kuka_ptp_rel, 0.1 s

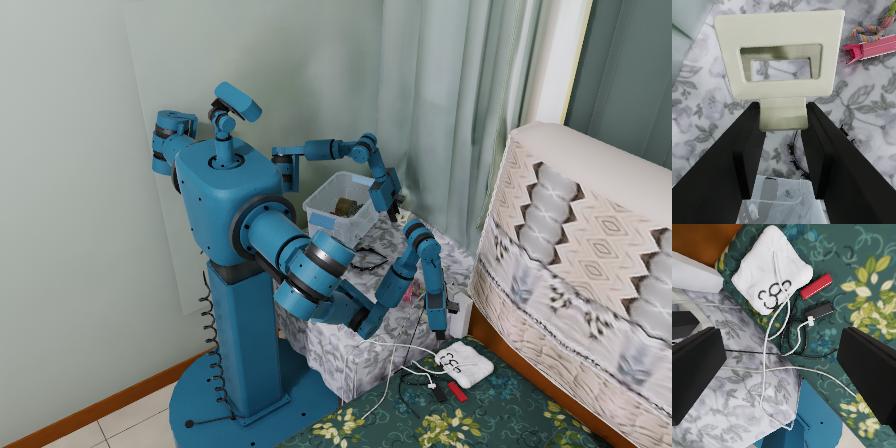R joints 134 -108 92 115 -29 -142 -153, 385 -418 169, 25 -1 -97, -66 -73 -16, 72. L joints 16 102 -28 -52 -53 84 5, 621 48 182, 25 -24 -94, -87 -48 -10, 23. Camera -543 -1209 1314, 48 67 -56, 81 -59 0

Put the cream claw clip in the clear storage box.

L: PTP_REL {A1 -0.38, A2 0.37, A3 -4.64, A4 1.37, A5 5.11, A6 2.93, A7 4.02}
L: GRIP(0.0)
